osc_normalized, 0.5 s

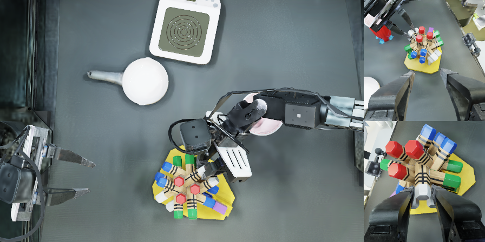R -48 -9 129, -57 51 -64, 82 32 -47, 22. L -52 200 257, -16 -83 -53, -98 19 0, 35. Camera 7 -5 863, 7 6 -100, 0 -100 -6

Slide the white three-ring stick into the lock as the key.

[-0.003, -0.001, 0.003, 0.007, 0.002, 0.007, -0.22, 0.000, 0.000, 0.000, 0.000, 0.000, 0.000, -0.16]
